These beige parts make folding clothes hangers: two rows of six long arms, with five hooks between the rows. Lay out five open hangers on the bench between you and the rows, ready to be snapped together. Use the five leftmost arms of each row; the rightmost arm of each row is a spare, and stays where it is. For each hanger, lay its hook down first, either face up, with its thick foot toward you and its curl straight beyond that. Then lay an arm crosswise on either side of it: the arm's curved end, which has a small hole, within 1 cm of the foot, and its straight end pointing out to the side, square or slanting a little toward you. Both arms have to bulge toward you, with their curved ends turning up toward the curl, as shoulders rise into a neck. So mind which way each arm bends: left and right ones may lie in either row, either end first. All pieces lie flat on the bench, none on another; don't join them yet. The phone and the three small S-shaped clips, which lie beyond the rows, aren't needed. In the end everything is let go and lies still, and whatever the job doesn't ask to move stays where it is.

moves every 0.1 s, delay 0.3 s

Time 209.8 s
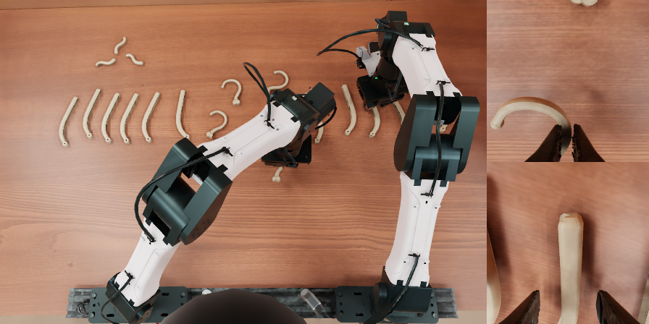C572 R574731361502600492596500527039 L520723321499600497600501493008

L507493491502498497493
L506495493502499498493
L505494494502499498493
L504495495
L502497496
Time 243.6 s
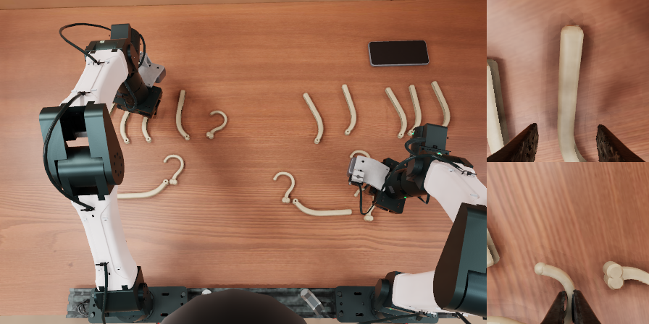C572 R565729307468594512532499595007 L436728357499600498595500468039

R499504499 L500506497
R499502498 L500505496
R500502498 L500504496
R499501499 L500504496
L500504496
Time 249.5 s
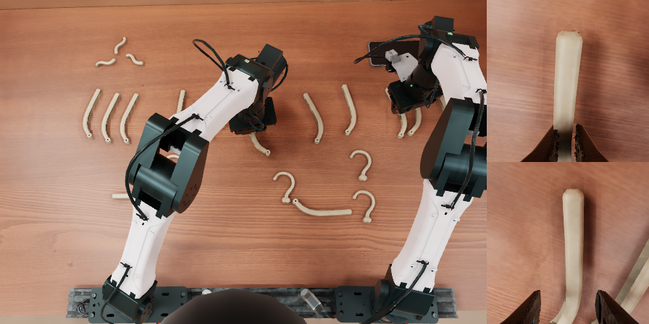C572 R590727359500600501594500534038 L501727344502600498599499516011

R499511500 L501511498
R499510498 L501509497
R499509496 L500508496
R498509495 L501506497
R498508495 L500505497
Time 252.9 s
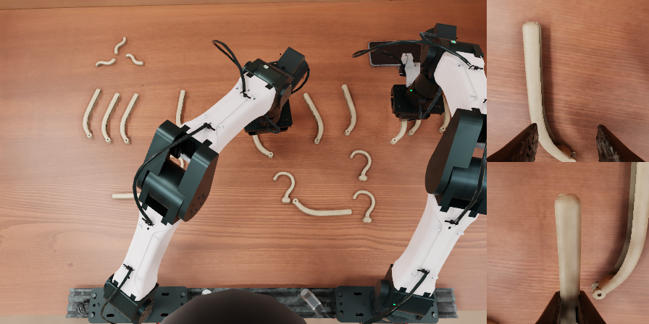C572 R588723346501600499600499490011 L510722344499600509599500511039

R504485465504527500490 L519492509509500502500
R504484465505528500490 L522495508509500502500
R503485466505529499490 L522495510510500501500
R503486465505529499490 L521493511510500501500
R503487466505529499490 L521491512511500501500
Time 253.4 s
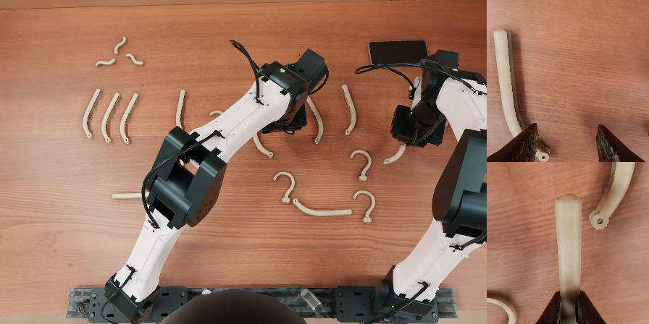C572 R587723333501600497594499466011 L516719345498599516600501510040

R503488465505530499490 L522491512511499501500
R503489466505530499490 L522491511511499500500
R503490465505530499490 L522492511510499500500
R503490465505529499490 L522491511510500500500
R503491465505529499490 L522491511511500500500
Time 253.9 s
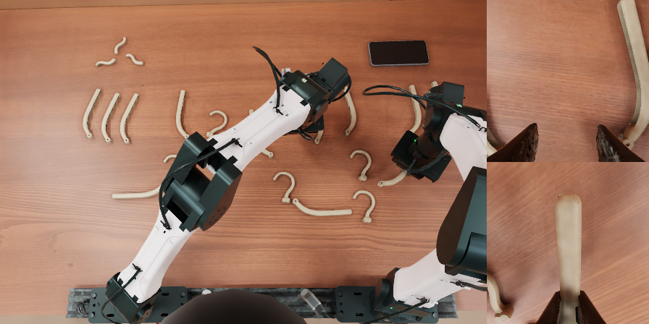C572 R586722316501600497577498437011 L525720346496597525600502508040

R502492467505529499490 L521492510511500500500
R502494468505529499490 L522492510511499499500
R502497470504529500490 L520495510511499499500
R502500471504529500490 L519497510511499499500
R501504475504529500490 L515502509510499500500
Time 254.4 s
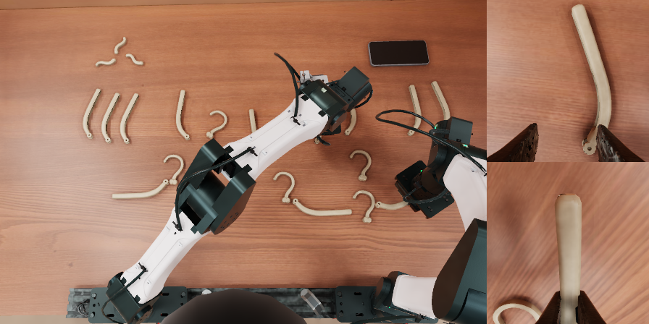C572 R585722299501600497551497414011 L534720347497594534600501506040

R501506479504528500490 L511505508509499501500
R501503490504520500490 L506502507507499501500
R501503493503518500490 L503503506506499501500
R501504496503518500490 L501505505506499501500
R501502497503514500490 L499506502504499502500
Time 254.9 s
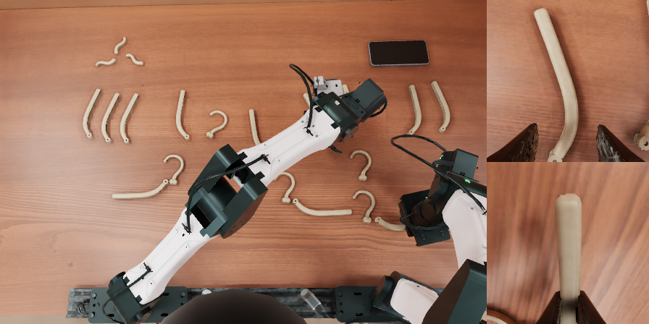C572 R585725286500600497516497401011 L541723348498590543600500506040

R501500499503511500490 L496507500503500503500
R502499501503509500490 L497506501503500502500
R502498502503507499490 L496504501502500502500
R502498503503504500490 L497499501
R502497503503503500490 L498497502
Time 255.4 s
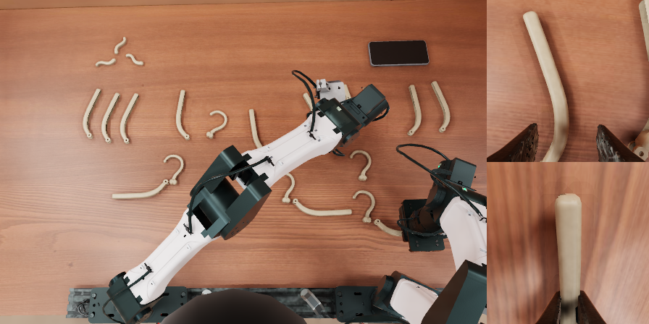C572 R585728284500600496502496400011 L542726348498589546600499506040

R502497503503502500490 L498496502
R501497502503502500490 L499496503
R501497502503502500490 L499495503
R500500503503501500490 L499499502
R500503503 L500502502
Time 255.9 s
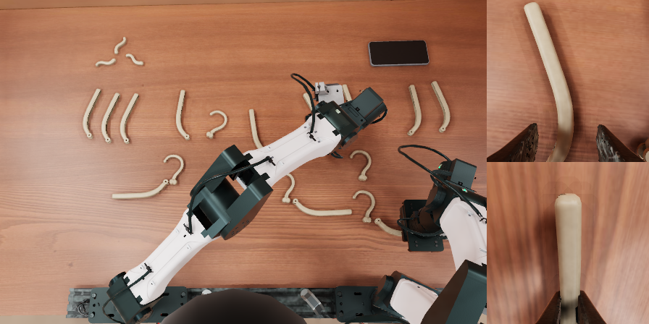C572 R585728284500600497499497400011 L542727348497589546600500506040

R499506501 L499505500
R498508499 L500506500
R498509498 L499509499
R497508497 L499507500
R497506498 L499507499
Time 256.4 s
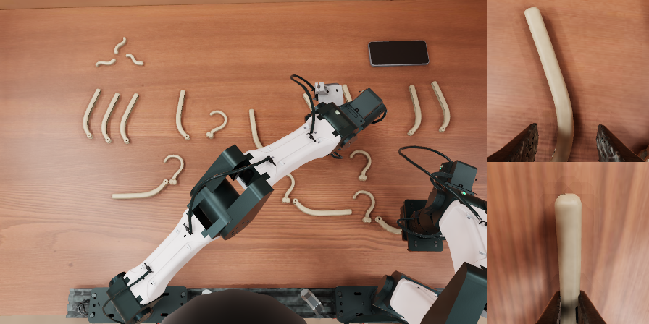C572 R586729285501600500498500400011 L542727349497588548600499507040

R497504499 L499506499
R497503499 L499506499
R498502499 L499506499
R498502499 L499505499
R498502499 L499505499
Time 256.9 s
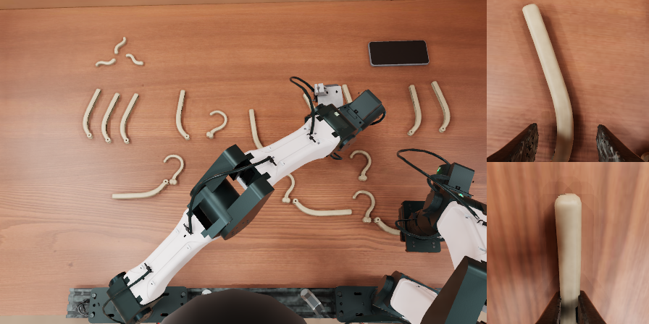C572 R585731284501600500497500400011 L542728349498587548600499507040

R498501499 L499505499
L499505499
L499503499
hold
hold
